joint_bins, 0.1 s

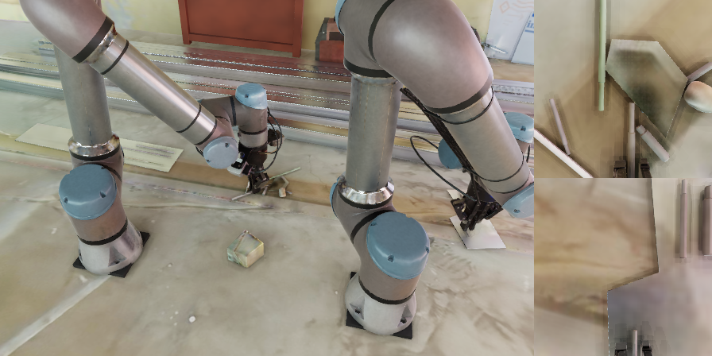R joints 29 -95 144 -139 -90 104, 269 -548 29, -1 1 -100, 27 -96 -1, 13. L joints 27 -83 134 -142 -90 164, 296 35 16, 0 0 -100, -73 -68 0, 12. Camera -533 -204 795, 74 18 -65, 23 -97 0

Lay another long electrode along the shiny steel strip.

131 127 127 131 128 126 71 128 128 128 128 128 128 0
